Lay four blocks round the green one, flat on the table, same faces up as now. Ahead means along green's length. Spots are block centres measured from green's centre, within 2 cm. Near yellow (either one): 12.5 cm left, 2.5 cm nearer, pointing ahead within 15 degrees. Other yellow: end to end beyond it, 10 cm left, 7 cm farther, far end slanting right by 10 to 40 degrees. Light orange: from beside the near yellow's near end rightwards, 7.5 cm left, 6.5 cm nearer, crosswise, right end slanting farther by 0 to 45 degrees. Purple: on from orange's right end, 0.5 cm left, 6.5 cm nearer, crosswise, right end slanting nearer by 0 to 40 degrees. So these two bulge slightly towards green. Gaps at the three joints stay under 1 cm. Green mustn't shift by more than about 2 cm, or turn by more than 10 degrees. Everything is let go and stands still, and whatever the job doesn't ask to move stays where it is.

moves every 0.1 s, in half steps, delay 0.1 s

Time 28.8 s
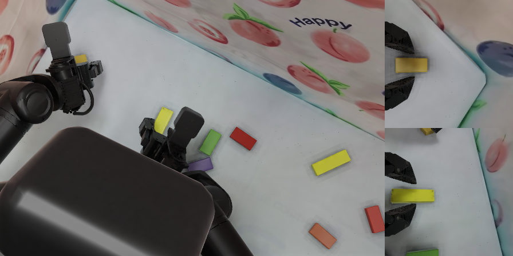C580 R480783300491584554585535460041e533697200 L428790339490589544598500522038e391693248

R561482490499504498515 L502502499500500500488e483494514
R566486487499504498515 L499502498500502500489
R579488485499504498511 L499502498500500500489
R555492487499502498505 L499502498500500500489
R554494490499504498500 L499498498
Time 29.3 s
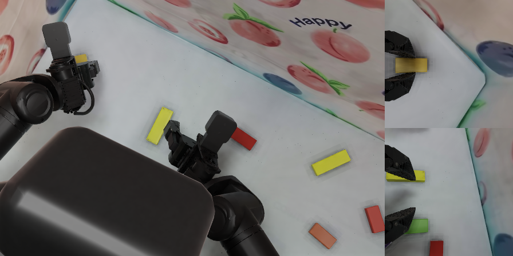C580 R496779297494585553584533458054e544693194 L428790339490589545597500522029e390693249

R561494486 L499496498
R579494485499506498500 L499494498
R558496488e519488477 L501492502e485494511
R551496489497504499500 L499488503e482492513
R560496484496506500500 L499482503
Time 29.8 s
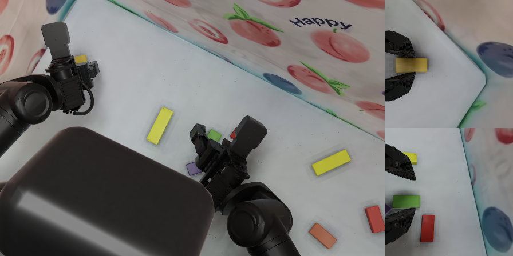C580 R510778294496585552583532454055e552690190 L428789338490589544597500522029e388692250

R579496485496508498500 L503480501
R556498489 L501484502
R553500488499506498500 L498484504
R561500486497508499500 L498480504
R576500484496510498500 L499478503
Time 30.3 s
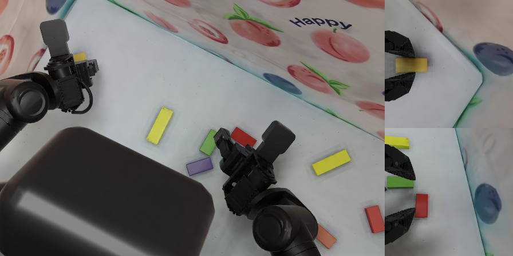C580 R525777290499587550580530449055e557686186 L428785338490589544598500522029e386691250

R555498491497506499500e510490485 L499482503
R553498488497508499500e505492485 L497490502
R563500485496512500500 L497496502
R573502483495512499500
R556502489496508498500
